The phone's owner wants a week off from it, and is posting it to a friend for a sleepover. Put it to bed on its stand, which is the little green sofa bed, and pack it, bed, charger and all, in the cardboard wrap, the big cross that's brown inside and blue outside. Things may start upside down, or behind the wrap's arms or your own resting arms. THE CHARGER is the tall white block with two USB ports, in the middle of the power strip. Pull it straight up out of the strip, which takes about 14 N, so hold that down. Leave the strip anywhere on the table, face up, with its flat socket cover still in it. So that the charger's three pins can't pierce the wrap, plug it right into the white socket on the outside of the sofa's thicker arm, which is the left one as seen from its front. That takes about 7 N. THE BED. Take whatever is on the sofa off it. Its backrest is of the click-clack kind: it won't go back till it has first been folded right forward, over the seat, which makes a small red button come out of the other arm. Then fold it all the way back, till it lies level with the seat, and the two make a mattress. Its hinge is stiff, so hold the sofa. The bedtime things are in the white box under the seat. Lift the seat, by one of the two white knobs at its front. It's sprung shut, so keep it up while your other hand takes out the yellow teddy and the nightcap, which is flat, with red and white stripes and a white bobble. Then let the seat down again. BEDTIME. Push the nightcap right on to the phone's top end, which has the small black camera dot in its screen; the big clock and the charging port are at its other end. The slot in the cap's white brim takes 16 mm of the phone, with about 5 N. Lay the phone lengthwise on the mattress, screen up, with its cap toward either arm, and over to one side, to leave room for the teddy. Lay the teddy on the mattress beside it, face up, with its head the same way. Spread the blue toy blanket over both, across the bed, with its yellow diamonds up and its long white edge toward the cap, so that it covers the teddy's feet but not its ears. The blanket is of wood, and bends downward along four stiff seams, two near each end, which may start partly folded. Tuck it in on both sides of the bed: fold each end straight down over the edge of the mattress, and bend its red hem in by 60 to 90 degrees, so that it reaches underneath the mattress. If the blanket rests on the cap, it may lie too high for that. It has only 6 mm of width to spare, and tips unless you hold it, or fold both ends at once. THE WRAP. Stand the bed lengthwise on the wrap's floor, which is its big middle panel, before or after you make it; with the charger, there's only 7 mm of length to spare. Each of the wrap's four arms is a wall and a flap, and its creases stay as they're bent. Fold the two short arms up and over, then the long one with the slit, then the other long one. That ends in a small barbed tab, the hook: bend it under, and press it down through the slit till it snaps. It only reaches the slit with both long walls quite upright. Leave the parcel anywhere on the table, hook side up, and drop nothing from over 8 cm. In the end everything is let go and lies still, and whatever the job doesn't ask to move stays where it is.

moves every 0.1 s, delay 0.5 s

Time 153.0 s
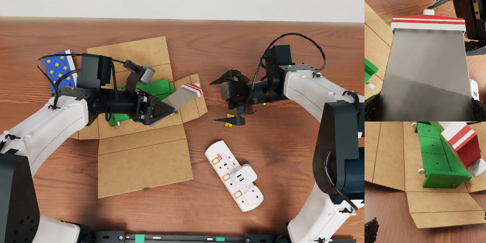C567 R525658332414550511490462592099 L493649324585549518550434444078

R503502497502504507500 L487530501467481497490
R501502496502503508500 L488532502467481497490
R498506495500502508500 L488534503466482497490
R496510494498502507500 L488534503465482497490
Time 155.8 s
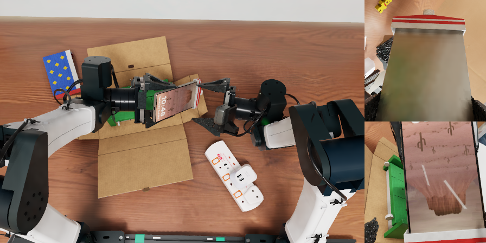C567 R513654329403508523509424565099 L498644326597521508512422562078

R505517506494505498500 L490534507493491508490
R505517507494505498500 L491531507494491507490
R505517506494505499500 L491527508495491507490
R505516507495505499500 L491527508495491507490
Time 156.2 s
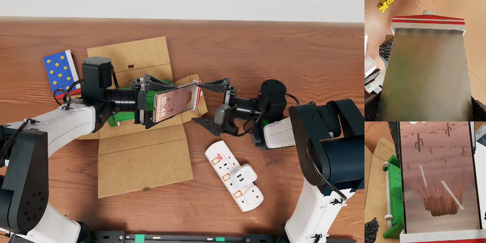C567 R513654329403508523509424565099 L498644326597521508512422562078

R505516507495505499500 L491527508495491507490
R505517507494505498500 L491527508495491507490
R505517507494505498500 L491527508495491507490
R505517507494505498500 L491527508495491507490
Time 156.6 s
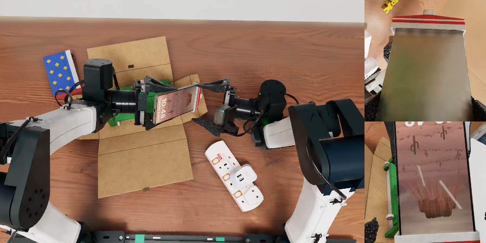C567 R513654329403508523509425565099 L498646326597522508512423563078

R505515507496505499500 L491527508495491507490
R505515507496505499500 L491523508496491507490
R505516507495505499500 L492515509498492506490
R505517507494505498500 L495508508499495504490
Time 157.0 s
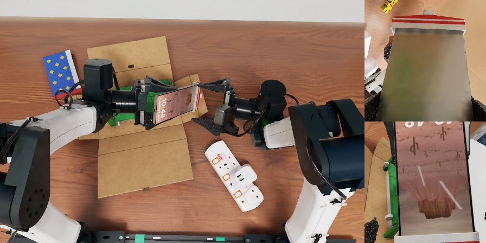C567 R513654329403508523509425565099 L498646326597522508512423563078

R505517507494505498500 L496505506500496503490
R505517507495505499500 L496504505500496503490
R505515507496505499500 L496504505500496503490
R507522509493507498500 L495505507500495504490
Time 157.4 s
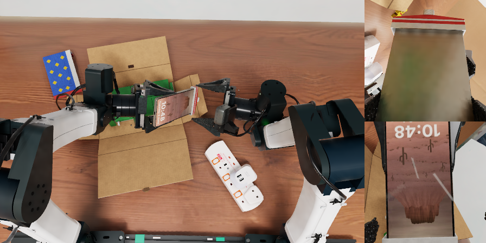C567 R513654329403508523509424565099 L496651327596526511512426567078

R509527510491508498500 L495506508500495504490
R510530511490509497500 L494506508500494504490
R509528510490509497500 L495505508500495504490
R509523510492508498500 L495505507500495504490
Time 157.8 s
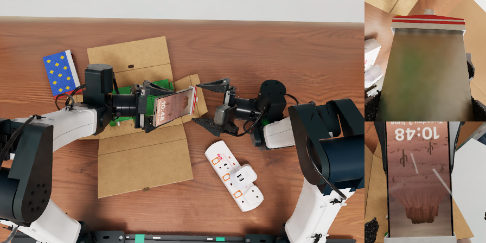C567 R513654329403508523509424564099 L496652327596526512512427567078

R508521510494507498500 L496504506500496503490
R507518508494506498500 L497503505500497502490
R506514507496505499500 L497502503499498502490
R506510506497504499500 L498502502
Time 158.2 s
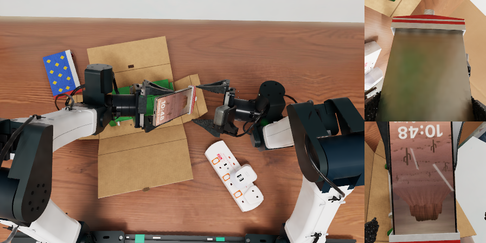C567 R513656329403509524509426567099 L496652328595528513512427567078

R505508506497504499500 L498501502500499501490
R504506505498503499500 L499499503
R504506505498503499500 L499499503
R504506506498504499500 L499499503
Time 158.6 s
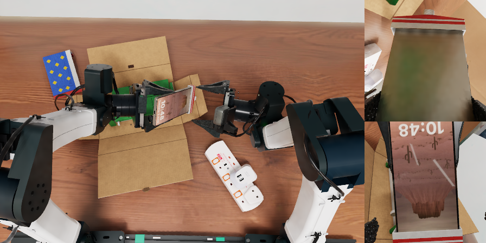C567 R513657329403509524510427567099 L496653328595528514512427567078

R504506506498504499500 L499499503
R505506506498504499500 L499499503
R505507506498504499500 L499499503
R505507506498504499500 L499499503
R505507506498504499500 L499499502
R505506506498504499500 L499499502
R505507506498504499500 L499499502
R505506506498504499500 L499499502
R505506506498504499500 L499499502
R505506506498504499500 L499499502
R505506506498504499500 L499499502
R505506506498504499500 L500498501
R503506505498503499500 L500498501
R503505504
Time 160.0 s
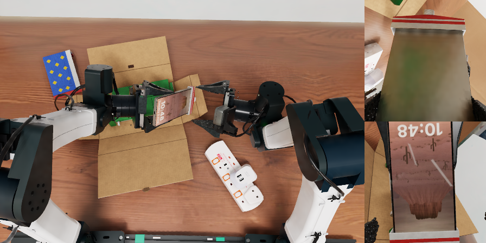C567 R513656329403509524510426567099 L496653328595529514512428568078

R502504503
R502503503 L500498501
R502503503 L500498501
R502503502 L500498501
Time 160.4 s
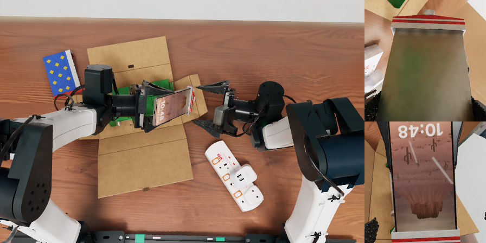C567 R513657329403510524510427568099 L495653328595529514512427568078

R502503502 L500498501
R502503502 L500498501
R502503502 L500498501
R502503502 L500498501
R502503502 L500498501
R495504505500498502500 L501498501
R488504508500495504500 L501498501
R482505509498496504500 L501498501
R479502508496497503500 L501498501
R479500505497498502500 L501498501
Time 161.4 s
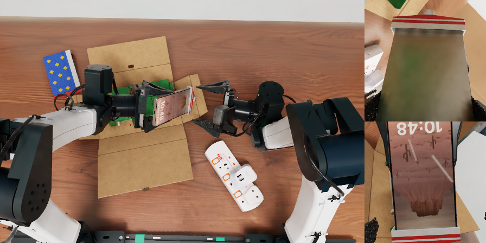C567 R513657330404510525510427568099 L495653328594529514512428568078

R484499506 L501498501
R487500505 L500498501
R488500505499501501500
R487500504
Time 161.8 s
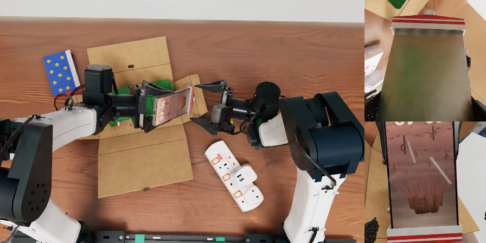C567 R510659331403508523510428568099 L495653328594529514512428568078

R487501504498500501500
R487501504
R489500504
R491499504
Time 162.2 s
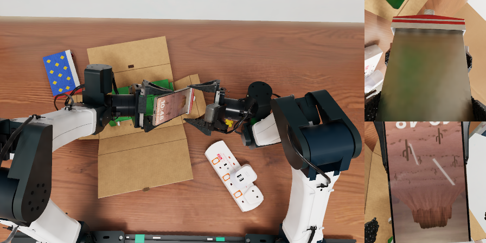C567 R507660332403508523510429569099 L495653328595529514512427568078

R494499504
R494499504
R494499503
R494498503
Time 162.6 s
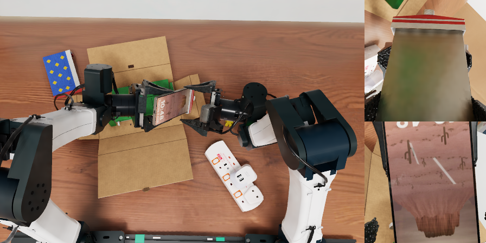C567 R504661332403509523510430570099 L495653328595529515512427568078

R494498503
R494498503
R494498503
R494498503
R494498503
R496498502
R498499501
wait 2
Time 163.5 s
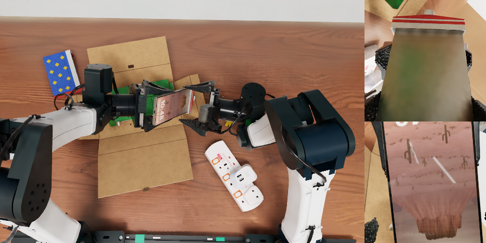C567 R504661332403509523511430570099 L495653328595529514512427568078

R499499501500500500460
R499500500500500500460
R499500500500499500460
R499500499500499500460
